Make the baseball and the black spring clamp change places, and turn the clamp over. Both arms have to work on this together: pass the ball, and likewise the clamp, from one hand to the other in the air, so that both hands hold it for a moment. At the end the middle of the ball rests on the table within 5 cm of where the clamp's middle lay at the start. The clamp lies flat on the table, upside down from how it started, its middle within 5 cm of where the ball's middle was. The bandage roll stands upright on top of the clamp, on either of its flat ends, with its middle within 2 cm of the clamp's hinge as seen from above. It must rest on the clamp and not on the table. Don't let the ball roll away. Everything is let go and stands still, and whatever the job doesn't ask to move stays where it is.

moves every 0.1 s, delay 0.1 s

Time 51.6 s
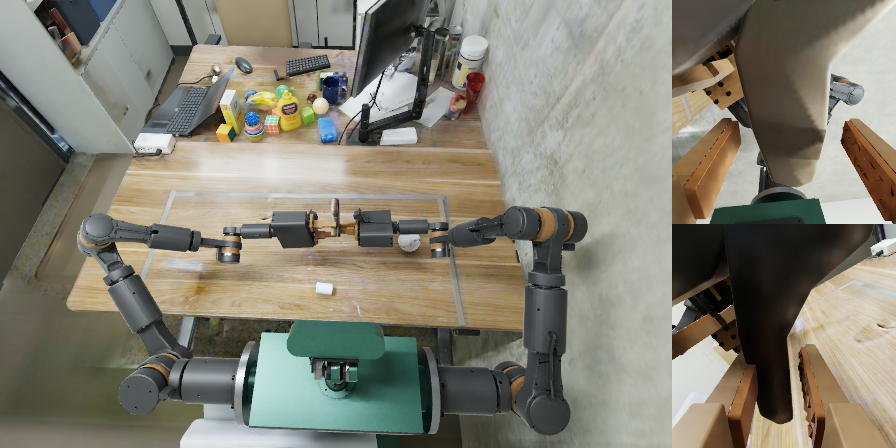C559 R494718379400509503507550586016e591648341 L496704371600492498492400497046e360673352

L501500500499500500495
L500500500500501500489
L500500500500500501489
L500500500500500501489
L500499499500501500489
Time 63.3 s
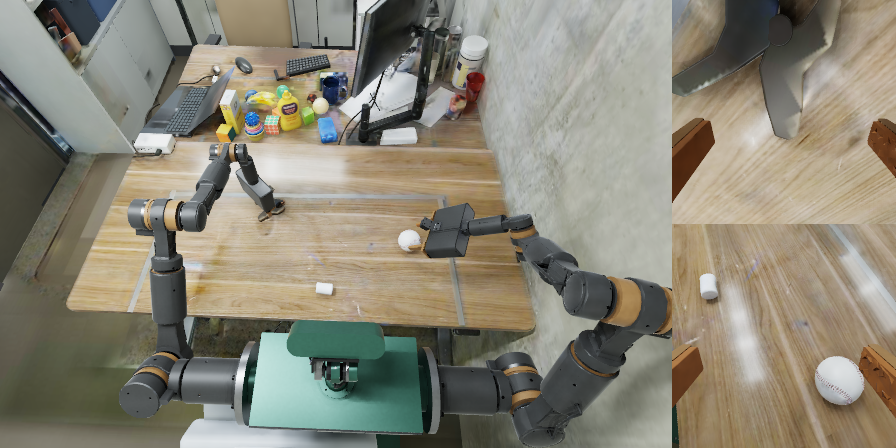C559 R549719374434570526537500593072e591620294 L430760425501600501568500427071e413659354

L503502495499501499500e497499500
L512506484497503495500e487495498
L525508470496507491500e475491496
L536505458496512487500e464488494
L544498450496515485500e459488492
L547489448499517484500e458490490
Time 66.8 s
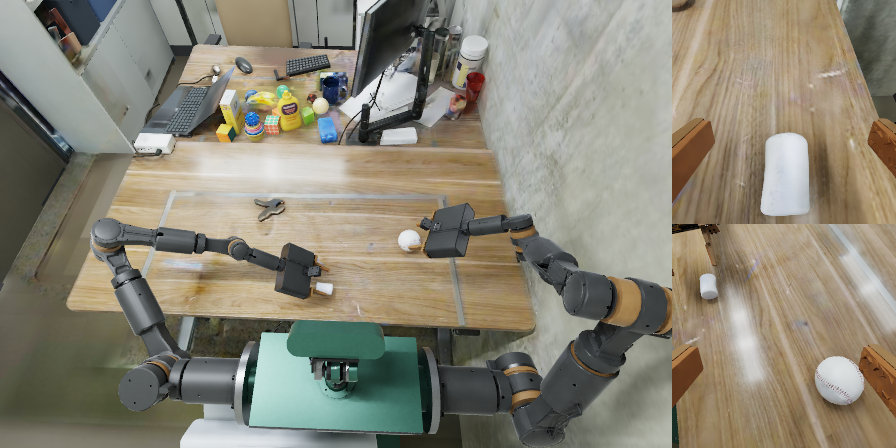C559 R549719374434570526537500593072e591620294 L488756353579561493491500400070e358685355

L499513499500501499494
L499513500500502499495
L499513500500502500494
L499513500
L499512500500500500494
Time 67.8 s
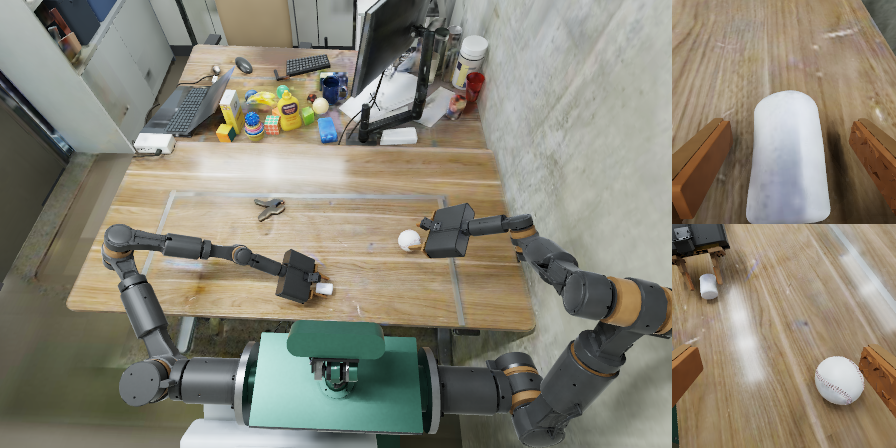C559 R549719374434570526537500593072e591620294 L487768353579560490487500401052e357697358

L500506499
L500503500
L500504500
L500503500500500500495
L500501500500500500495
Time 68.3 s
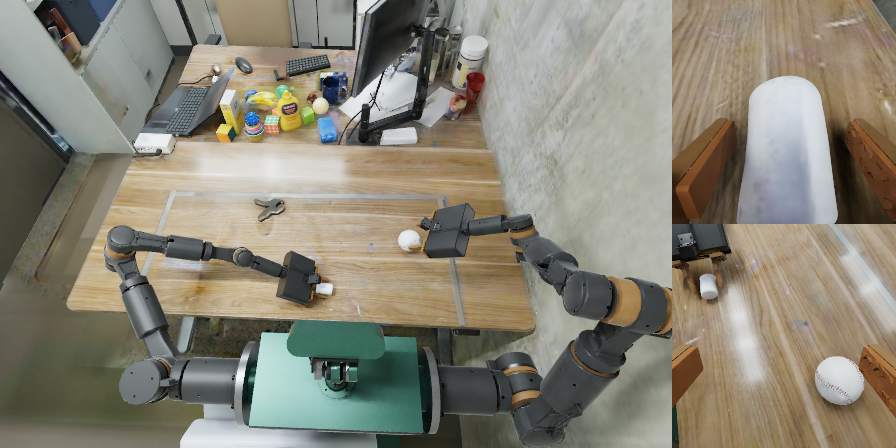C559 R549719374434570526537500593072e591620294 L487771353579560490487500401048e357699358

L500500500500500500492
L500500500500500500492
L500500500500500500492
L500500500500500500492
L500500500500500500492
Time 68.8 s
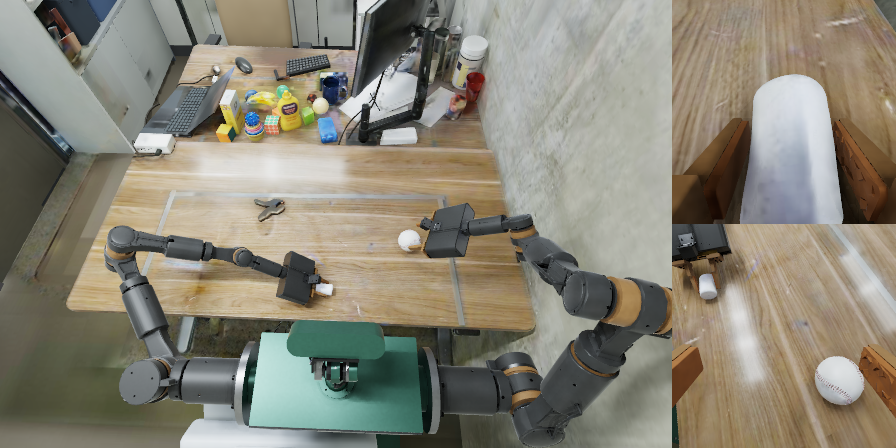C559 R549719374434570526537500593072e591620294 L487771353579560490487500401035e357699358

L500500500500500500492
L500500500500500500492
L500500500500500500495
L500500500500500500495
L500497500500500500506
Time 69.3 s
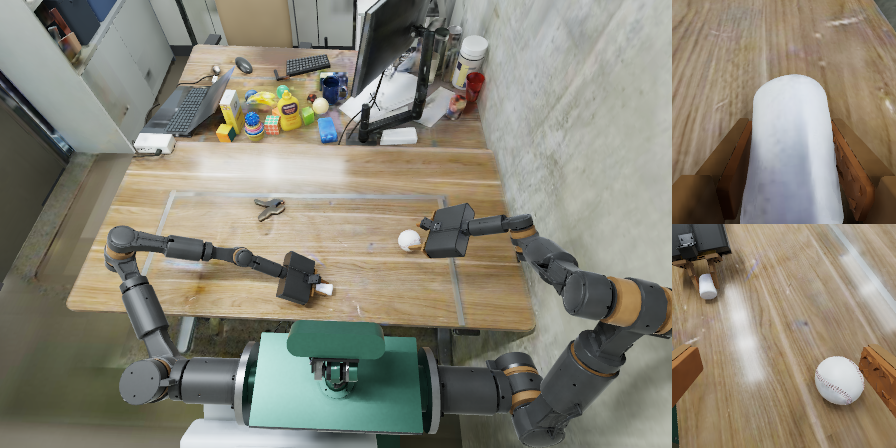C559 R549719374434570526537500593072e591620294 L487771353579560490487500401031e357699358

L500495500
L500492500
L500489500
L500488500
L500487500
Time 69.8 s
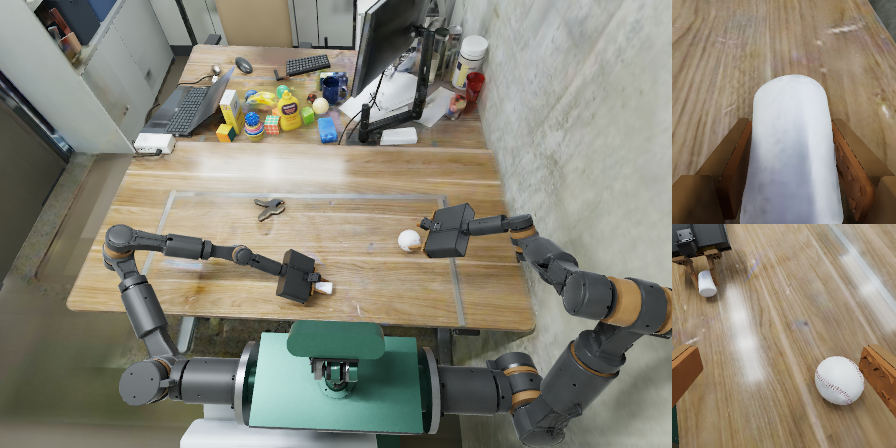C559 R549719374434570526537500593072e591620294 L487768354579561490488500401031e357697358

L500491500
L500494500
L500497500
hold
hold
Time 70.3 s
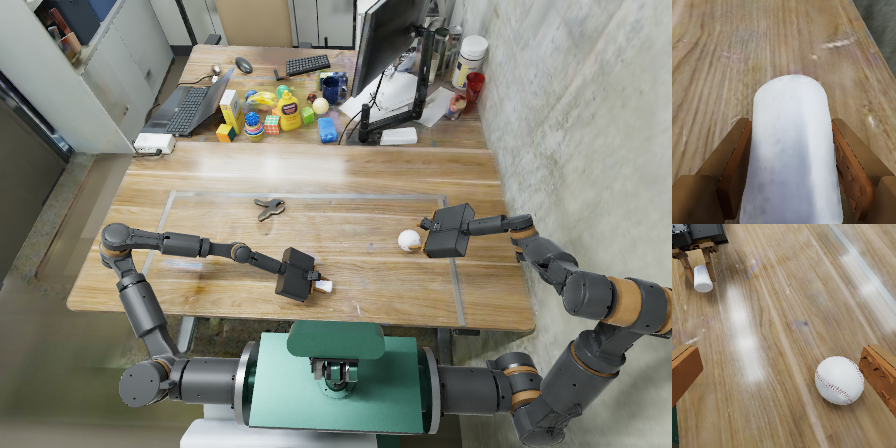C559 R549719374434570526537500593072e591620294 L487765353579561490487500401031e358693357

hold
L499500503502501501500e501496500
L495499512506504504500e505488500
L490497523510509508500e508479500
L485493535515512512500e512471499
L480487543517513515500e515465497
L475479547518513517500e516460494
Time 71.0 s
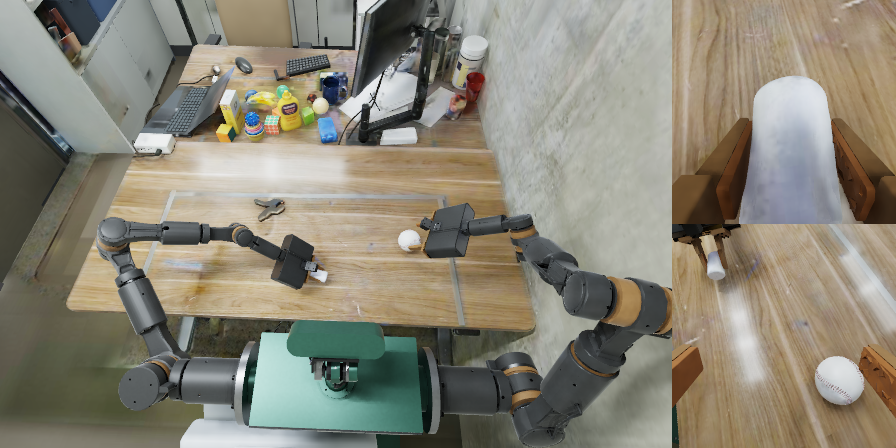C559 R549719374434570526537500593072e591620294 L481763364568573490471514405031e361683356

L471470549518513517500e517458490
L469462547516512517500e517460488
L470458541514509517500e516464487
L474460532512507514500e514469487
L480466522508505511500e510476489
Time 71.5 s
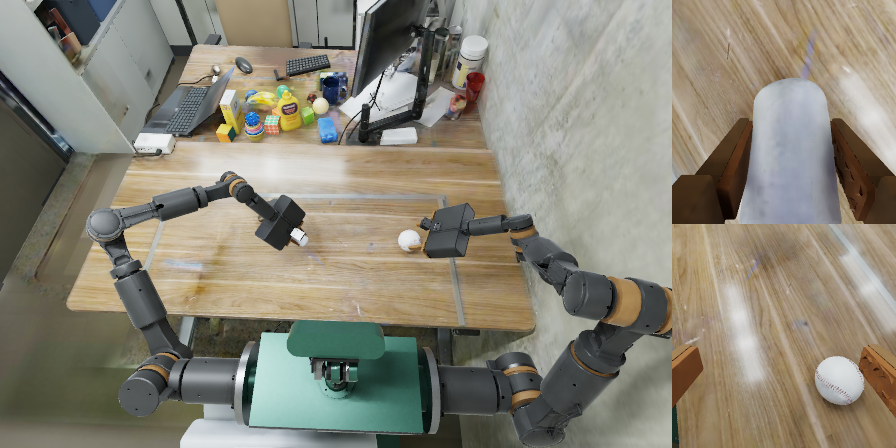C559 R549719374434570526537500593072e591620294 L466746388540592503444527422031e369664351

L488479512504502507500e507486493
L497492505e502495497
L499498501
hold
hold
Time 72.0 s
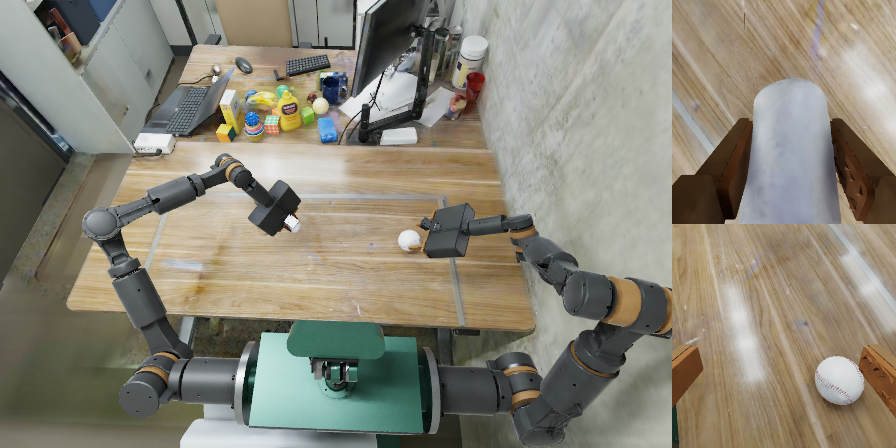C559 R549719374434570526537500593072e591620294 L461738394533594508440527425031e374658349

hold
L497507505502501503500e504500501
L488524520507502511500e517498505
L476540537512503520500e533497509
L465546549516506527500e546498511
L459541555518509531500e553499510
L459528555518511532500e555502508
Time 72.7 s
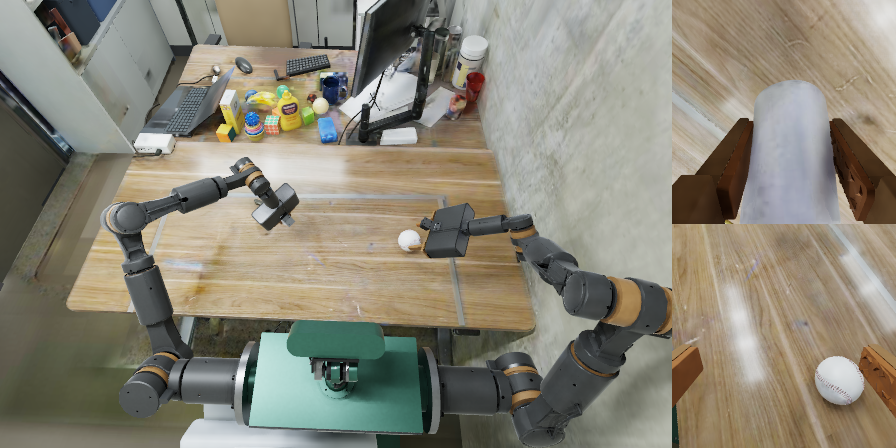C559 R549719374434570526537500593072e591620294 L449754412501596529426521436031e388657351

L464515551516512530500e551504505
L475505540513511524500e540505503
L487500523508507514500e524503501
L496500508502502505500e509501500
hold
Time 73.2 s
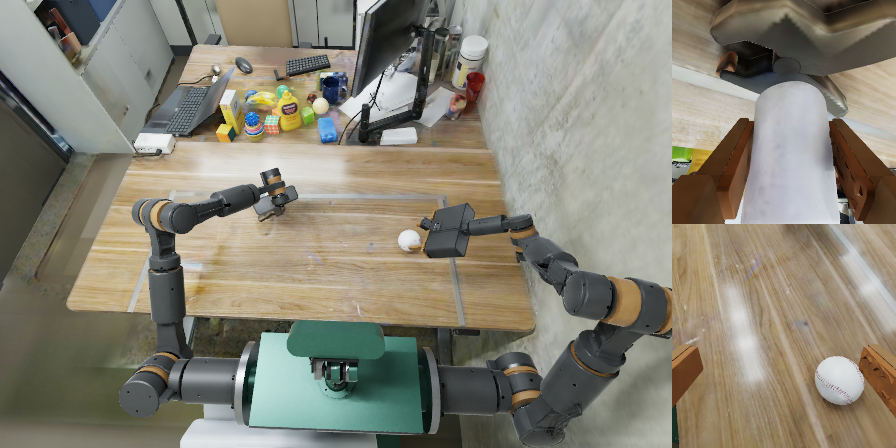C559 R549719374434570526537500593072e591620294 L436760434472580554412501453031e409658353

hold
hold
hold
L500502500
L500504500
L501508499
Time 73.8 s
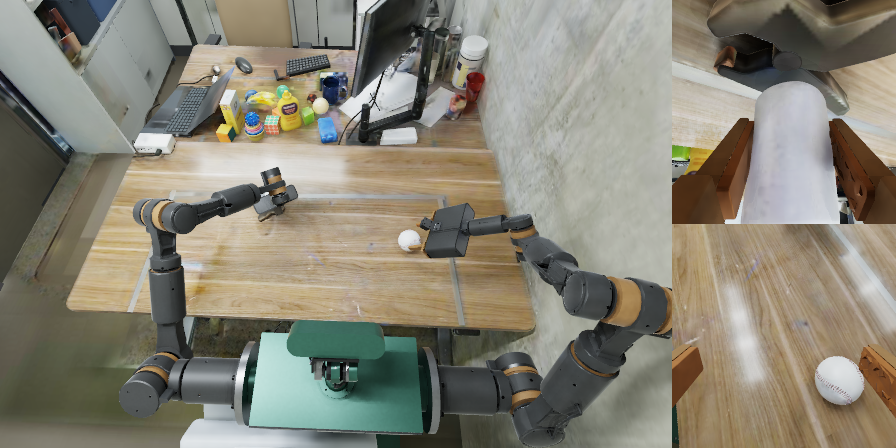C559 R549719374434570526537500593072e591620294 L436760434472579554412501453031e409659353

L501511499
L501510500
L500508500
L500506499
L500504500
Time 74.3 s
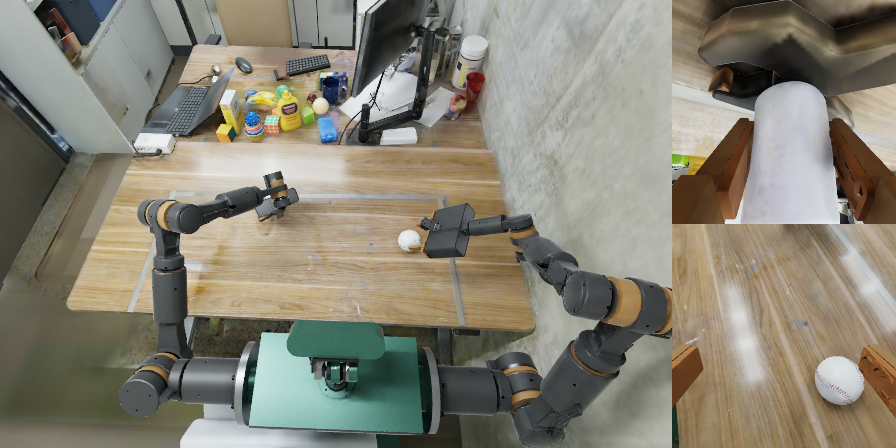C559 R549719374434570526537500593072e591620294 L436765434472579554412501453031e411661354

L500503500
L500502500
hold
hold
L500500500500500500540
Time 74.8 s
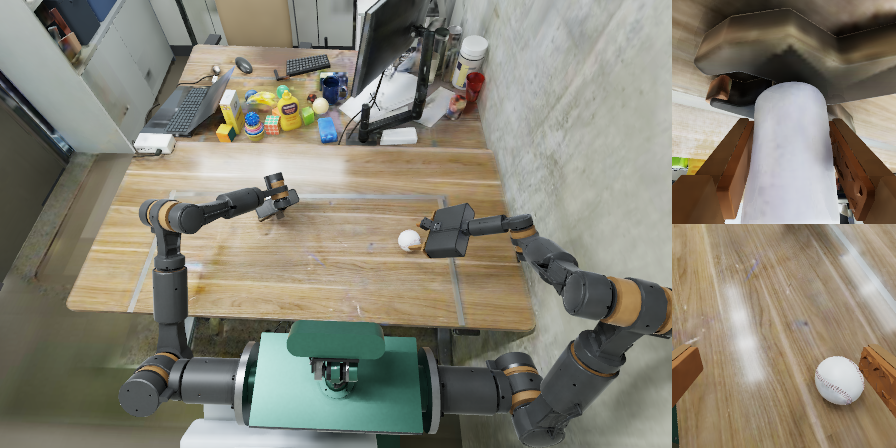C559 R549719374434570526537500593072e591620294 L436766434472579554412500453031e411662354

L500500500500500500540
L500500500500500500532
L500501500500500500520
L500500500500500500509
hold
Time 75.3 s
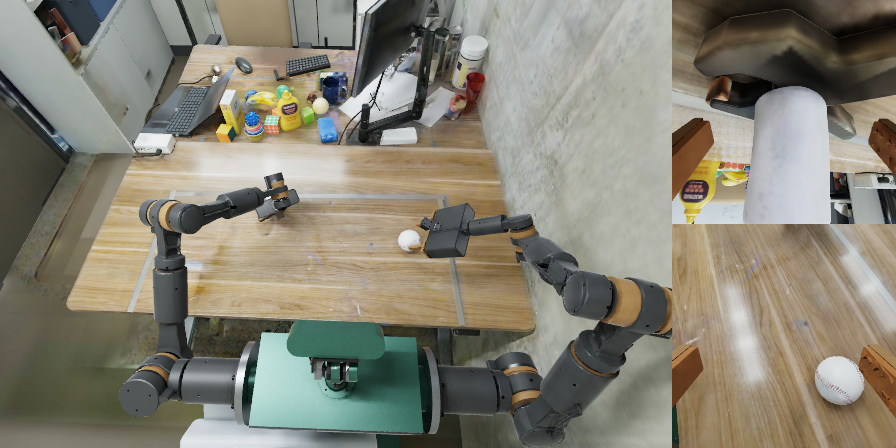C559 R549719374434570526537500593072e591620294 L436766434472579554412500453072e411661354

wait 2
L501499499
L501497498
L502493496
L503490495
L503489496
L502489496
L503489495
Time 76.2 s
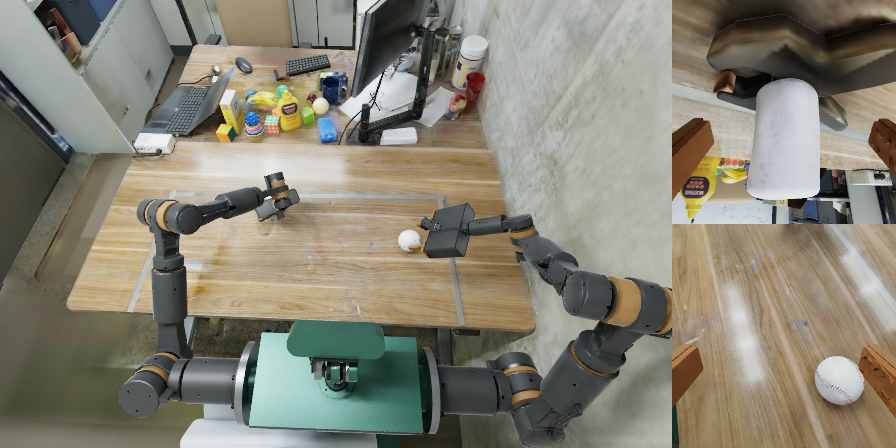C559 R549719374434570526537500593072e591620294 L437763432471579554412500452072e411659353

L503488495
L502488496
L502488497
L503489496
L503489496
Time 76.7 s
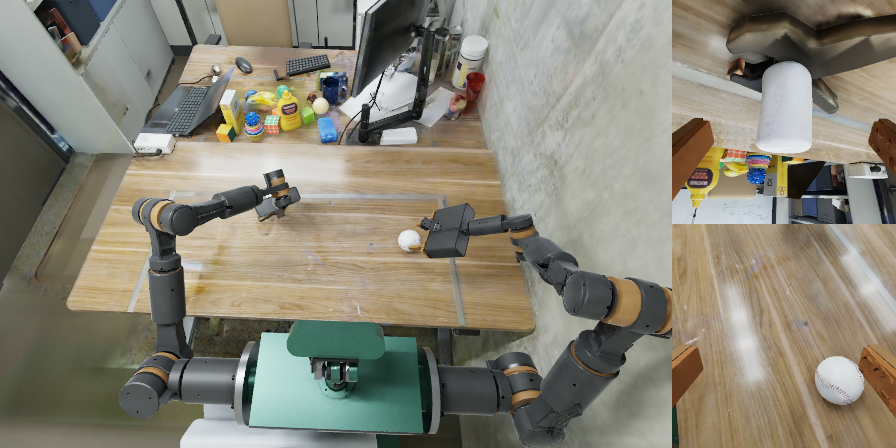C559 R549719374434570526537500593072e591620294 L438757430471579554412500452072e410655350

L502488496
L502488496
L502492497
L501495499
L500497499
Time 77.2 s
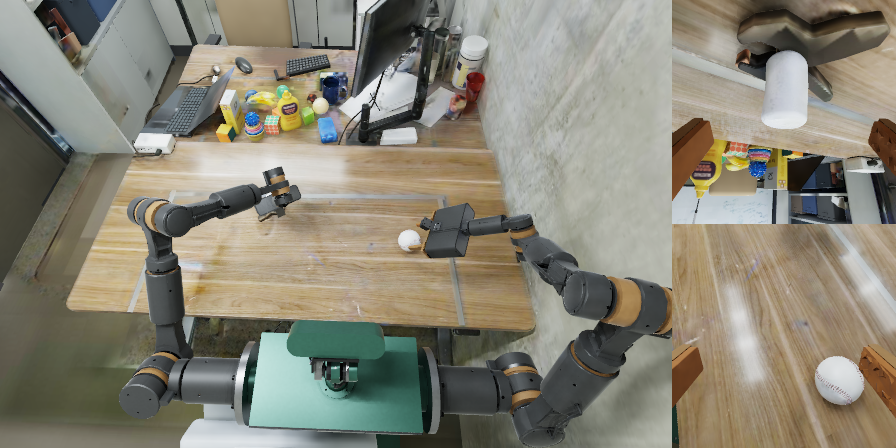C559 R549719374434570526537500593072e591620294 L439752428471579554412500452072e410652348

hold
hold
hold
hold
hold
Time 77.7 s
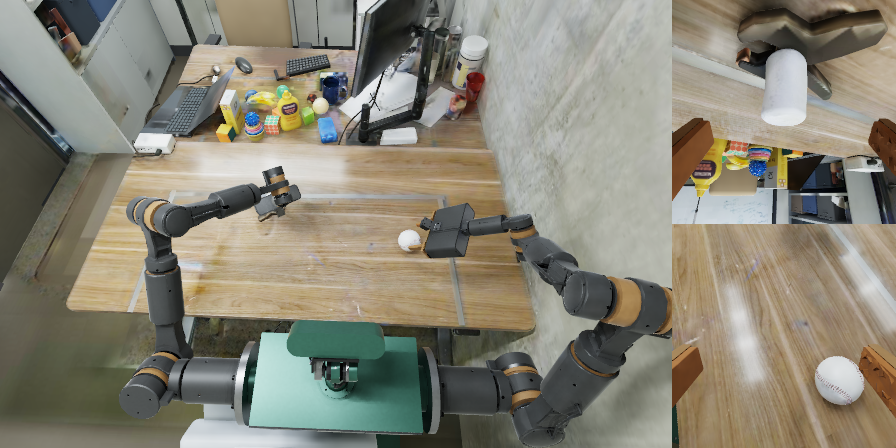C559 R549719374434570526537500593072e591620294 L439751427471579554412500452072e410652348

hold
hold
hold
hold
hold
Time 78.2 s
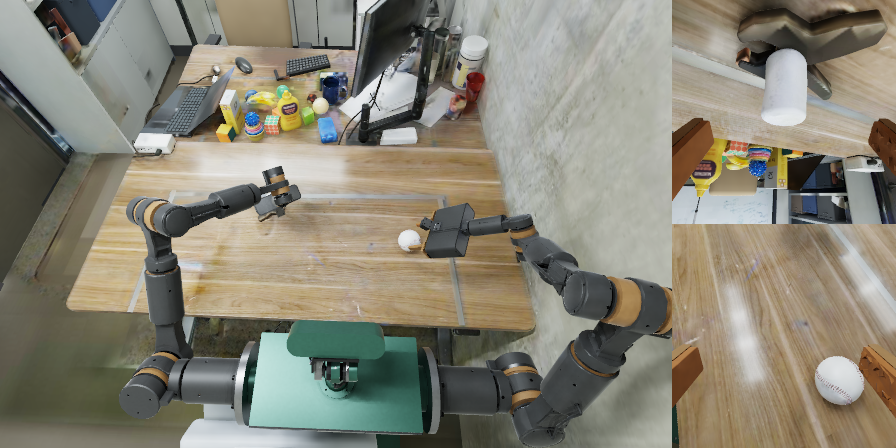C559 R549719374434570526537500593072e591620294 L439751427471579554412500452072e410652348

hold
hold
hold
hold
hold
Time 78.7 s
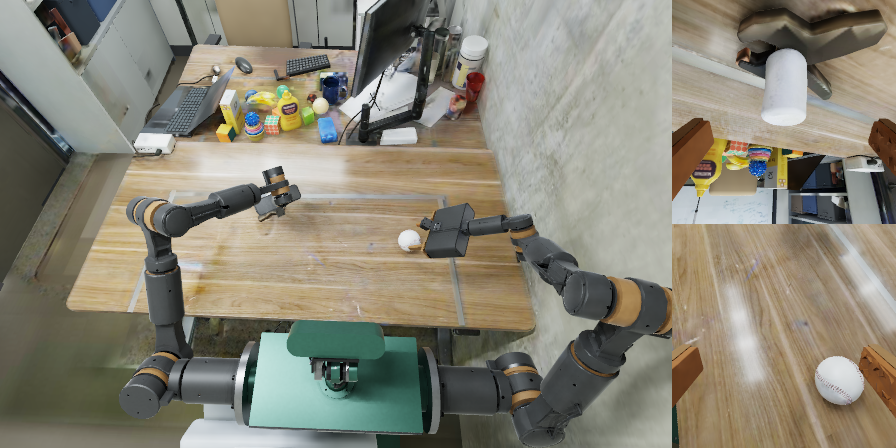C559 R549719374434570526537500593072e591620294 L439751427471579554412500452072e410652348

done
